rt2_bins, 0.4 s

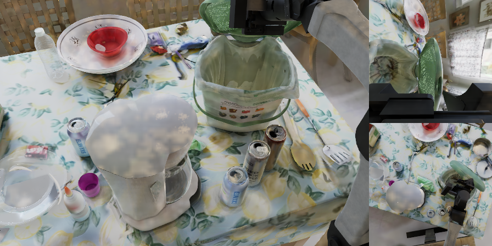R 456 -268 399, 76 -35 -55, 40 -41 82, 69. Camera 79 373 866, 45 -43 -79, -69 -72 0

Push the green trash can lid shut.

0 110 150 104 116 117 129 19
